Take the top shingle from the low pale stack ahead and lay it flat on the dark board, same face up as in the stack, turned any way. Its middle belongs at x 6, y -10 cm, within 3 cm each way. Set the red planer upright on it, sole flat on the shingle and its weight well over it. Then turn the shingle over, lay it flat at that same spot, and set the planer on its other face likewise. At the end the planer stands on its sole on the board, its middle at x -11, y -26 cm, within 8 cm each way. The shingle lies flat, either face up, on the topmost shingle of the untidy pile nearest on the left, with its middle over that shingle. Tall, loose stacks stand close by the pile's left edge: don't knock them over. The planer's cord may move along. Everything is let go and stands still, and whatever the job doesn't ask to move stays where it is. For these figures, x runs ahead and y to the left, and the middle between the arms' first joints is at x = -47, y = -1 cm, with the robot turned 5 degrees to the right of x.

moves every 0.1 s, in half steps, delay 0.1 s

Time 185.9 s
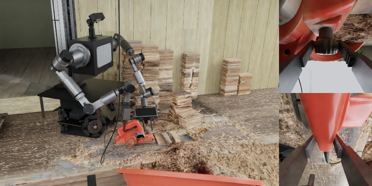C520 R471704637489599498518500402029e424654613 L515709643513546412599500515044e486608732

R527500503501492497490 L524498513501494497490e518494508
R529500502501492497490 L526498514499494498490e521496511
R525498504501494496490 L524498513500494500490
R525498504501494496490 L521498511500492500490
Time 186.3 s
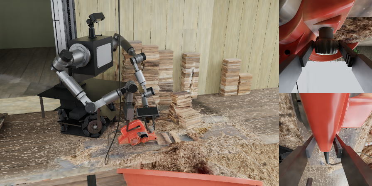C520 R476704638491600498522500403029e426653613 L519710646517546413598500519044e488607733

R527498505501492496490 L524498513499492498490
R527498505502492495490 L524498515499492498490
R525498504503494497490 L522498513499494498490
R527498503501494497490 L522498513500494500490
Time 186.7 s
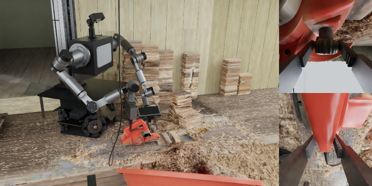C520 R481704638494600499528501404029e428651613 L523710649522546414597499524044e490606733

R529498504501492496490 L524498515500492500490
R529498504501492496490 L524498515499492498490e517496511
R525498506501494496490 L522498513499494498490e517498511
R525498506502494495490 L522498513500492500490
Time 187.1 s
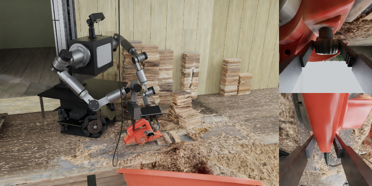C520 R486704639496600499533500406029e431649613 L528710652526546415596499529044e492606735

R527500505503492497490 L524496513500492500490
R529500504503492497490 L526498514500492500490
R527498505501494496490 L521498511498492501490
R527498503501494496490 L521498511498492501490
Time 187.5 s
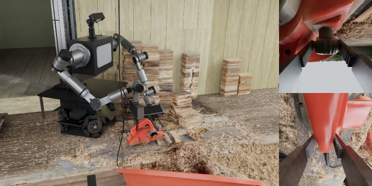C520 R492704640499600500538501408029e433647613 L533710655531546417594498535044e493605736

R529498504502492495490 L524498515498492501490
R530498506502492495490 L524496515500492500490
R525498504501494497490 L521496511500492500490
R527498503501494497490 L521498511498492501490
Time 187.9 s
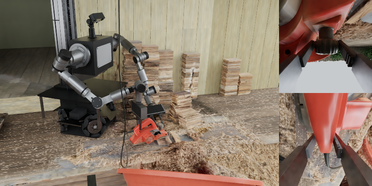C520 R497704641502600501544501410029e436645613 L537710658536547419592498540044e494605736

R529498504503492497490 L522498513498492501490
R530498506502492495490 L524498515500492500490
R527498505501494496490 L521496511500492500490
R527498505501494497490 L521496511498492501490
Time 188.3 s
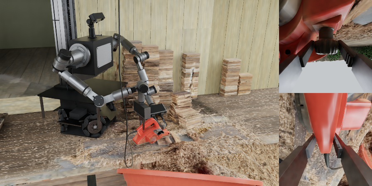C520 R504704641504600503549501413029e439643614 L542710661541547422589498545044e495605737

R529498504503494497490 L522498513498492501490
R532498506502492495490 L524498515498492501490
R527498505502494495490 L521496511498492501490
R527498505503494497490 L521496511500492500490
